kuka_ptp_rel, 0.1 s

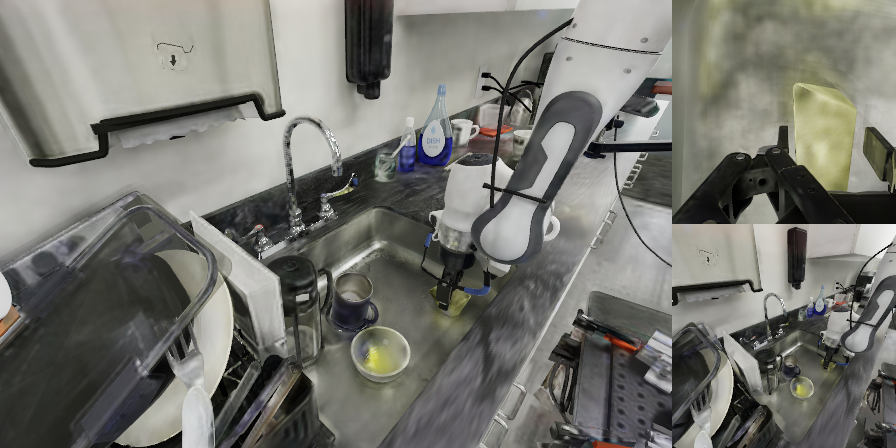R joints -13 28 3 -143 -10 171 -3, 448 -62 -109, 0 0 -100, -3 100 0, 57. Camera 313 523 453, 52 -67 -53, -80 -60 -4

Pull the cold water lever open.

PTP_REL {A1 -0.46, A2 -1.13, A3 0.46, A4 -0.35, A5 0.08, A6 -0.75, A7 -0.10}
GRIP(57.7)
